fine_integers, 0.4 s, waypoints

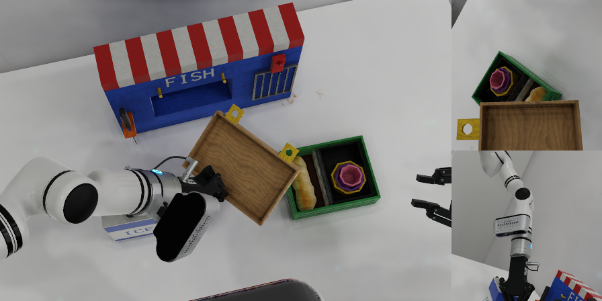R 249 -228 271, 36 93 -1, 84 -32 45, 26. L 338 33 118, 10 -56 -82, -57 65 -51, 3. Camera 99 70 1032, 32 -6 -95, -19 -98 0
24894,-22750,27097,-13010,-14280,-17819,2633,33830,3263,11784,9207,-27737,8997,277

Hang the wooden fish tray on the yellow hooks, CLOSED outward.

26536,-17794,26267,-13006,-14392,-17773,2376,32516,4930,14137,1928,-28959,11193,0
